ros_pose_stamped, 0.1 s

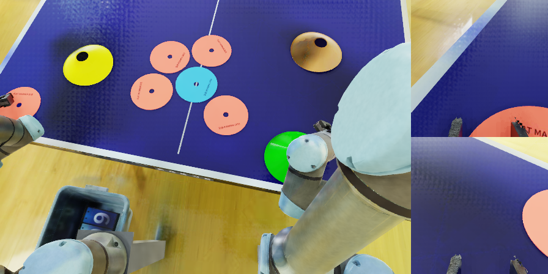R 371 -384 50, 40 -63 -67, -85 -53 -1, 45. L 506 759 9, 75 17 -63, 25 -97 3, 45. Camera 79 -2 756, 37 4 -93, 4 -100 -2
right_pose: {position: {x: 0.3706, y: -0.3841, z: 0.0505}, orientation: {x: 0.797, y: -0.446, z: 0.358, w: 0.193}}
right_gripper: {position: 0.0452}
left_pose: {position: {x: 0.5060, y: 0.7591, z: 0.0086}, orientation: {x: -0.895, y: -0.121, z: -0.426, w: 0.039}}
left_gripper: {position: 0.0450}

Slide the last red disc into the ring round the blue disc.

right_pose: {position: {x: 0.3327, y: -0.4501, z: 0.0464}, orientation: {x: 0.753, y: -0.516, z: 0.344, w: 0.220}}
right_gripper: {position: 0.0449}
left_gripper: {position: 0.0452}
